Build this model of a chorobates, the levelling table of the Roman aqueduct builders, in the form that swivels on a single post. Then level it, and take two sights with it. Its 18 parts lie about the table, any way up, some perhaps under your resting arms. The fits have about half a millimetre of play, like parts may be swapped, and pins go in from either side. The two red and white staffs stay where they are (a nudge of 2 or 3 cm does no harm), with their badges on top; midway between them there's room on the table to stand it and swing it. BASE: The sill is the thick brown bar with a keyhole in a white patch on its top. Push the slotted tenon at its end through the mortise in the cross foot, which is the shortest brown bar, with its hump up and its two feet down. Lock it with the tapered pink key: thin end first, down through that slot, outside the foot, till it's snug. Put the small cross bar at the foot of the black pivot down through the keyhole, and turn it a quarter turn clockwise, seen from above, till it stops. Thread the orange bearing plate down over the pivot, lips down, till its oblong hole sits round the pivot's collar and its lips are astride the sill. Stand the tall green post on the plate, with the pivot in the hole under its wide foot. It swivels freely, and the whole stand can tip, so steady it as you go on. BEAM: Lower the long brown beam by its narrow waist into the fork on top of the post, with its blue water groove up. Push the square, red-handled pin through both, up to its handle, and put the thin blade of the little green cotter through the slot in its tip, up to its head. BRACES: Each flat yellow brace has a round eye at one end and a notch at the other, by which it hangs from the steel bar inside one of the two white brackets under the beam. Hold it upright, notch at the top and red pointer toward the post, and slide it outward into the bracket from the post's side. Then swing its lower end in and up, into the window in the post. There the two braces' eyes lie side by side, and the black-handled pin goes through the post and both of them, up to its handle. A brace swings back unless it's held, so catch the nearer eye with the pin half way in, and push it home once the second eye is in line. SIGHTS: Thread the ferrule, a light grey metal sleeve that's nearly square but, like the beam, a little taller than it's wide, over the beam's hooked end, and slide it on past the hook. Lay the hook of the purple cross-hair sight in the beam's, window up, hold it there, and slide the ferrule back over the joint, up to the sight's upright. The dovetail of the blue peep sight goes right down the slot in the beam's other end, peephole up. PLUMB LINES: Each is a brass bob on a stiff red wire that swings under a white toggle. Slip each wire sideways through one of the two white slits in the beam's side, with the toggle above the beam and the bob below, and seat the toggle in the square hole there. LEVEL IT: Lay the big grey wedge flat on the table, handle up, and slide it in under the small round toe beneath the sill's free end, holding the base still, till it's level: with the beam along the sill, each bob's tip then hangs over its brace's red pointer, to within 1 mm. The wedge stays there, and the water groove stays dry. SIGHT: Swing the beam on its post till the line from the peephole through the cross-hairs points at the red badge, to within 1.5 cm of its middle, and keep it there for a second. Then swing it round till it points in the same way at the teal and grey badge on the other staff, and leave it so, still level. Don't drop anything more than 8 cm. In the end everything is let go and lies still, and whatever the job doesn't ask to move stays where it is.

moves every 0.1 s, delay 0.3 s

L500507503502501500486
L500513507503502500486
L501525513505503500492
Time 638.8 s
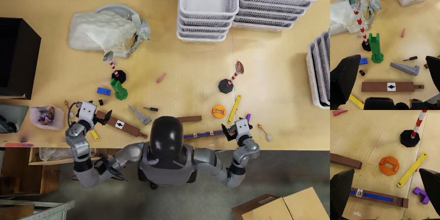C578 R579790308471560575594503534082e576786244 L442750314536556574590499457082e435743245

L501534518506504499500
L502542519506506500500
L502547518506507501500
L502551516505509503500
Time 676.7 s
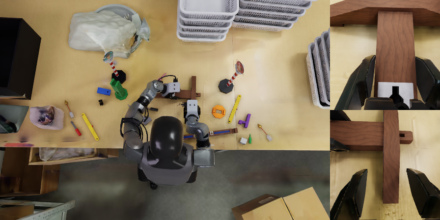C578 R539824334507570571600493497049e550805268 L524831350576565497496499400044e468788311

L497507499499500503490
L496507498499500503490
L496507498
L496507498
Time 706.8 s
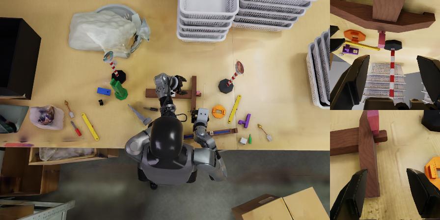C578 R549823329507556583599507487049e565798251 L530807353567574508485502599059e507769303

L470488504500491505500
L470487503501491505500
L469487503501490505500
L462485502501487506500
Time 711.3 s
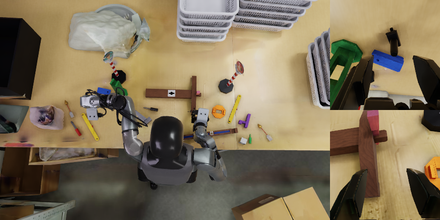C578 R549823329507556583599507487049e565798251 L420821336502597524400502500043e461759318

L495505509502503504500
L495501508502502504500
L495500507501502503500
L494497506501502503500
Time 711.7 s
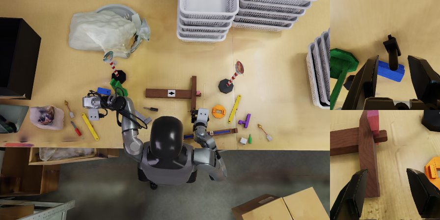C578 R549823329507556583599507487049e565798251 L419827337501597524400500502036e461763318

L494496506501502503500
L493494505501502504500
L493494505501502504500
L493494504501501504500
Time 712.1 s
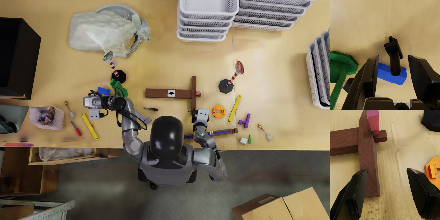C578 R549823329507556583599507487049e565798251 L420829338501597524400500503036e460764318

L494494504501502503500
L494494504501502503500
L494494505501502503500
L493494504501501504500
L493494504501501504500
L493494504501501504500
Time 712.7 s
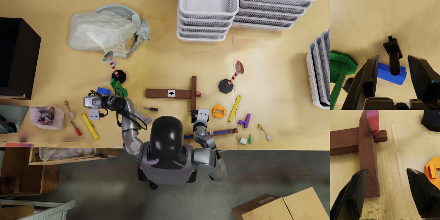C578 R549823329507556583599507487049e565798251 L419829338501597525400500503036e460764318

L494494504501502503500
L494494504501502503500
L494494504501502503464
L494494504501501504464
L494494504501501504479
L494495503501501503489
L495495504501501502489
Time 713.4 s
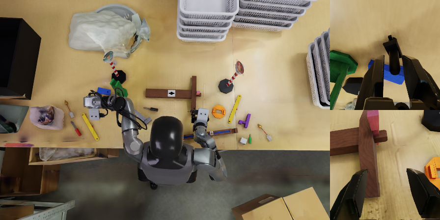C578 R549823329507556583599507487049e565798251 L419829338500597525400500503017e460764318

L495495504501501502490
L495495503
L495495503
L495496503
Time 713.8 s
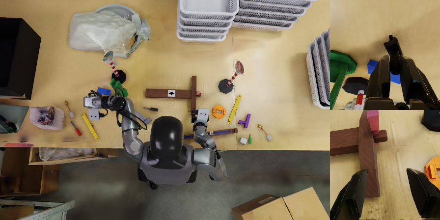C578 R549823329507556583599507487049e565798251 L419828338500597525400499503012e460764318

L495495503500501503490
L495495503500501503490
L495496503
L496496503
L496496503
L496496503
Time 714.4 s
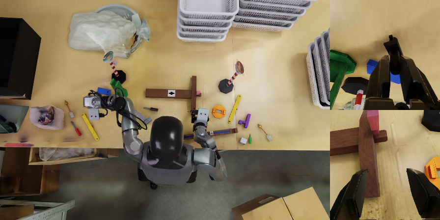C578 R549823329507556583599507487049e565798251 L419828338500597525400499503012e460764318

L496496503
L496496503
L496496503
L496496503
L497497502
L498498501
hold
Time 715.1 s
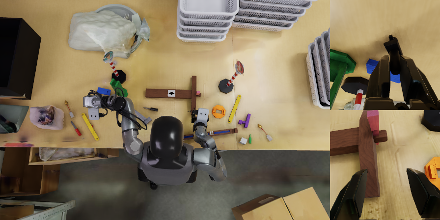C578 R549823329507556583599507487049e565798251 L419828338499597525400498503012e460764318

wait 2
R498500499501496501500 L500491501
R496499499501493501500 L500484501
R492499497503487502500 L496477500500501502490
R489498497504484502500 L492475497499500504490
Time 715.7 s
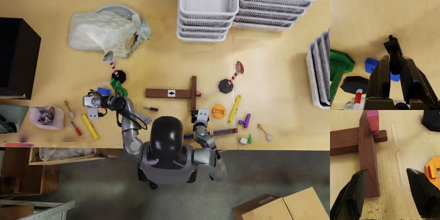C578 R549823329506556583599507488049e566797251 L418827339498597525400497504012e460764318

R487498495506478502500 L482476497499501511490
R482498495507474503500 L473477497499501516490
R481498493508470504500 L464472498500502523490
R479497493508469504500 L459464500501503527490
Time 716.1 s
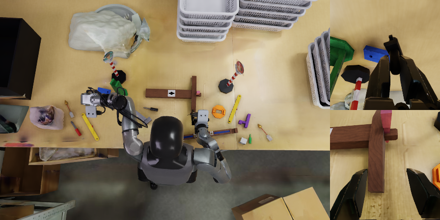C578 R545823328491553584599510504049e570794249 L416819340495596527400494504012e461760318

R481497492508470504500 L456454502501503531490
R482498492508471504500 L455448503501503534490
R486498494507476503500 L460440505501504535490
R490499495505481502500 L464435505501504535490
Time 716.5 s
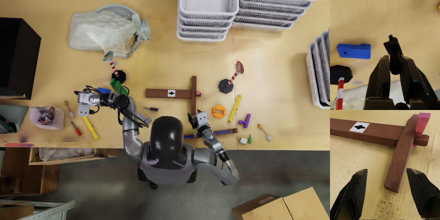C578 R538822325459545579591512540049e576788248 L404810340470591528406468506012e463758319

R493500495503486501500 L471430507502504535490
R495500496503489500500 L476428507502504535490
R497500498502492500500 L484425508503505534490
R498500498502493500500 L489424508503505534490e505505501
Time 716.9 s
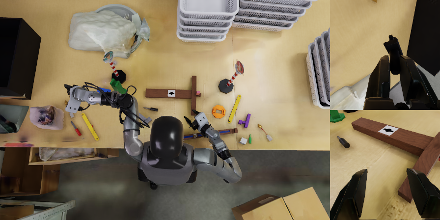C578 R533821323436537567575512565049e578787250 L391790342438572532427433510012e465757319

R499501499501495500500 L497422510503505534490e506506501
R500501499501497500500 L503422511503505533490
L511421513504506533490
L516424511504506532490
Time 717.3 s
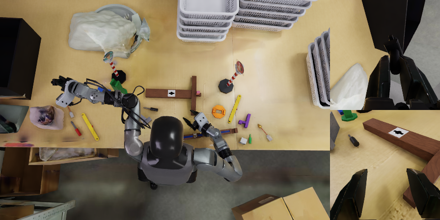C578 R531821322429535561568511572049e578787252 L386766345417542537459409513012e468757319

L523426511504506532490
L528429510504506531490
L535432509504506531490
L539435508503506530490
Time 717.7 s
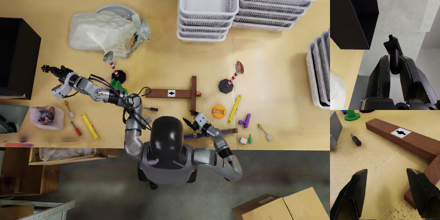C578 R531821322428535560567511574049e578787252 L389741350411507545497401511012e470758320

L544438508503507530490
L547441508503507530490
L552447508503507529490
L556450508503507529490
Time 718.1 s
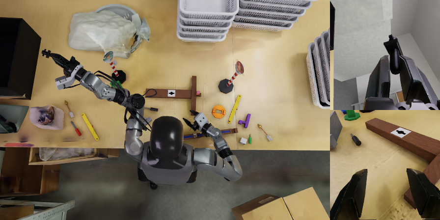C578 R531821322428535560567511574049e578787252 L401718355419474553533406506012e472759320

L559456506502507528490e500505500
L561460505502507528490e499504500
L565465504502508528490
L567467503503509527490
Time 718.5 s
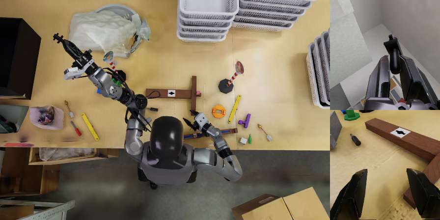C578 R531821322428535560567511574049e578787252 L419700359438448559564423499012e474760320

L569474503502509527490
L570479503502509527490
L570486503501509526490
L570491503501509526490
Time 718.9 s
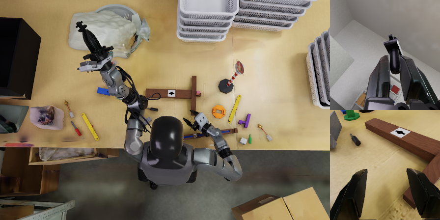C578 R531821322428535560567511574049e578787252 L442688362465431563585449491012e474761320

L545496501500506517490
L518499500500502507490
hold
L495498498
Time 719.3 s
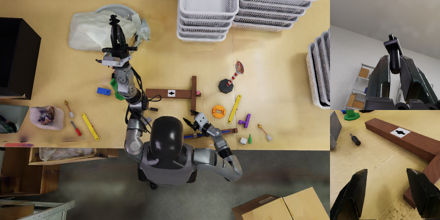C578 R531821322428535560567511574049e578787252 L467683364497424565595479479012e475761320

L494498498
L494498498
L494498497
L494498497
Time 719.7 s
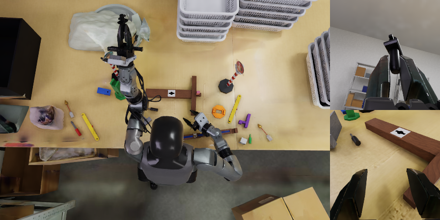C578 R531821322428535560567511574049e578787252 L471684364502424565596483478012e475761320

L494498497
L495498497
L495498497
L496498497
L496498497
L496498497
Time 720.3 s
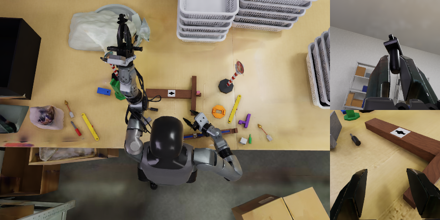C578 R531821322428535560567511574049e578787252 L470684365502425566596483478012e475761320

L498498498
L498498498
L524500499501503509490
L550502500501506518490
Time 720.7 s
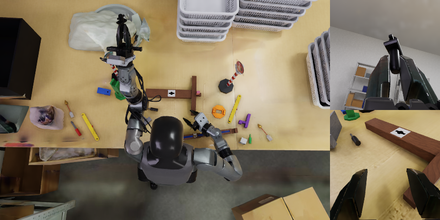C578 R531821322428535560567511574049e578787252 L470684364501424565596482478012e475761320

L569507500500508525490
L572513502498509527490
L570520502497509527490
L568525502497509527490
L565529499497508527490
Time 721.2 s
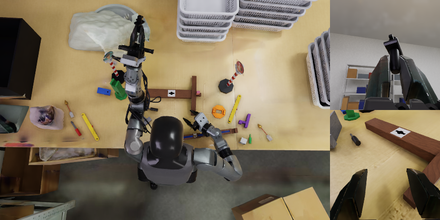C578 R531821322428535560567511574049e578787252 L486684364522426563596503471012e476761320

L564535500496508527490
L560540499496508527490
L557543499496508527490
L553548498495508527490
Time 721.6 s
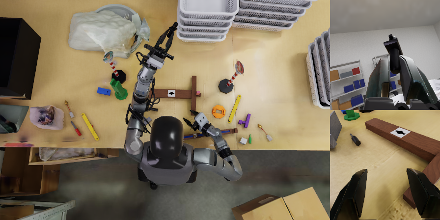C578 R531821322428535560567511574049e578787252 L512693363553441561585533459012e477761320

L548550498495507527490
L543553496494507527490
L539556496494507528490
L533559495494507528490
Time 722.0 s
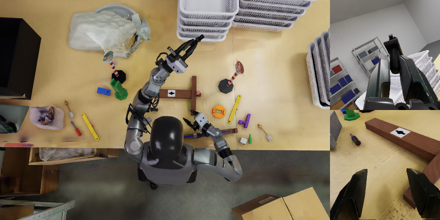C578 R531821322428535560567511574049e578787252 L532709362575466556564557448012e478761319

L529562495493506528490
L521564495493505528490
L516564495493505528490
L508565495492505528490
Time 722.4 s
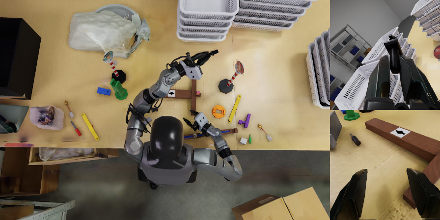C578 R531821322428535560567511574049e578787252 L547731360587500549535571438012e479761319

L503566495492504529490
L495565494492503529490
L489564495491502530490
L481563496491501530490
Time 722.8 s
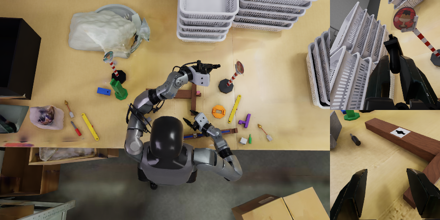C578 R531821322428535560567511574049e578787252 L553756357584536540503571430012e481762319

L475561498491499530490
L468557497491499530490
L463554498490497531490
L457546498491497530490
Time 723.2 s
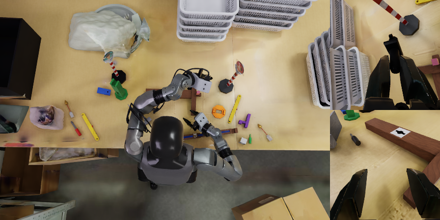C578 R531821322428535560567511574049e578787252 L549781354564570531474558423012e482762319

L452542499491495531490
L448535499491494530490
L447530500492493529490
L452521500494493525490
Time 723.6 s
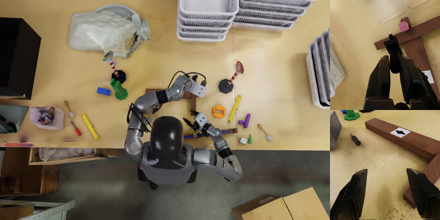C578 R531821322428535560567511574049e578787252 L535801351531593521456533416012e483762319

L458513501496493521490
L469507501497494515490
L476505502498495511490
L488506503499496505490
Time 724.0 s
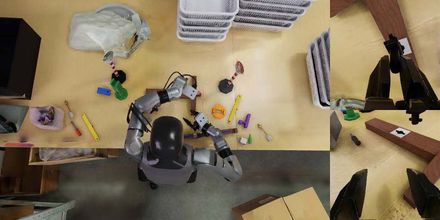C578 R531821322428535560567511574049e578787252 L518813350496599512454508412012e483763318

L497509503e505499499
L501510503e505499499
L503510500
L503505501
